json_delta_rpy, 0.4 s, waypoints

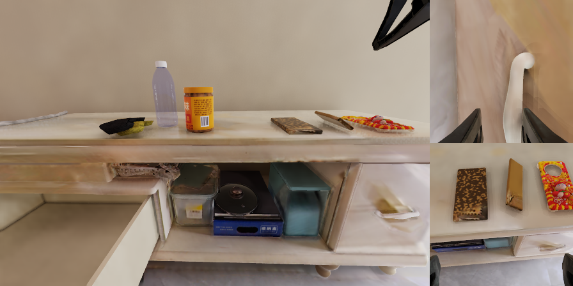R 297 -269 167, 81 -6 -59, -7 -100 0, 97. L 134 485 -236, 70 30 -65, 68 2 73, 32. Camera 54 -6 105, 95 3 -32, 3 -100 -2

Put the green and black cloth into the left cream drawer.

{"right": {"position": {"x": 0.0, "y": 0.0, "z": 0.2}, "rotation": {"roll": 0.0, "pitch": -0.1, "yaw": 0.0}, "grip": 0.99}, "left": {"position": {"x": -4.9, "y": -3.7, "z": 2.5}, "rotation": {"roll": 0.7, "pitch": 0.3, "yaw": 0.1}}}
